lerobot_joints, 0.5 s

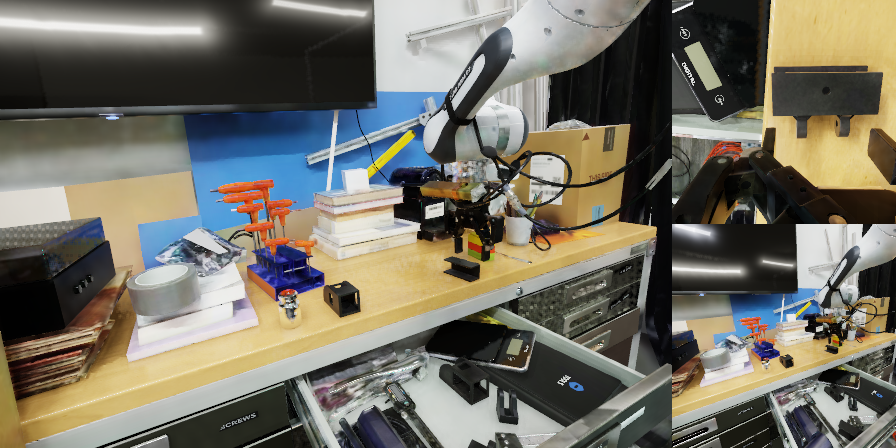R joints 0 32 -16 -93 10 123 62, 662 -166 388, -2 0 -100, 99 14 -2, 67. Camera 98 374 652, 91 -34 -23, -36 -93 -7
{"j1.pos": -0.2, "j2.pos": 31.7, "j3.pos": -16.5, "j4.pos": -92.9, "j5.pos": 9.6, "j6.pos": 123.2, "j7.pos": 62.1, "grip.pos": 79}

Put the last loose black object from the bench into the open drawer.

{"j1.pos": -0.6, "j2.pos": 33.5, "j3.pos": -16.0, "j4.pos": -93.7, "j5.pos": 10.4, "j6.pos": 126.9, "j7.pos": 59.8, "grip.pos": 79}
